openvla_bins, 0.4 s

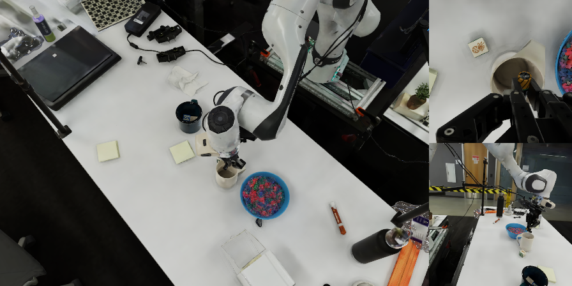R 49 64 1133, 9 35 93, 77 56 -29, 14. Camera 1188, 0 -46 -89

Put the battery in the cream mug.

128 142 154 128 128 128 1
